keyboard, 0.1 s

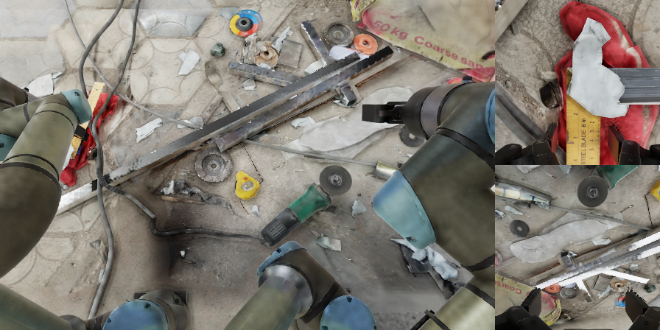R 271 543 295, 2 87 50, -100 3 -2, 88. L -487 920 414, 22 97 7, -94 19 28, 56. Camera 974, 1 94 33, 100 -1 0

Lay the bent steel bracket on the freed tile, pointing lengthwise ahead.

L> d2 r8 x1
